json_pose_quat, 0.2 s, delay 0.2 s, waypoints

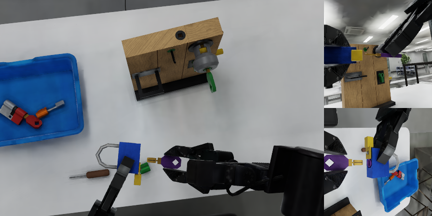R 311 8 230, 25 65 -71, 97 -21 15, 30. L 322 109 222, 83 -54 12, 16 4 -99, 28. Camera 233 38 1178, 22 -2 -98, -11 -99 0
{"right": {"position": [0.311, 0.008, 0.230], "rotation": [0.180, -0.702, -0.604, -0.334], "gripper": 0.030}, "left": {"position": [0.322, 0.109, 0.222], "rotation": [0.394, -0.283, 0.602, -0.634], "gripper": 0.028}}

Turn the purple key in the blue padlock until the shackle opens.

{"right": {"position": [0.313, 0.013, 0.233], "rotation": [0.184, -0.699, -0.605, -0.335], "gripper": 0.000}, "left": {"position": [0.323, 0.109, 0.222], "gripper": 0.000}}
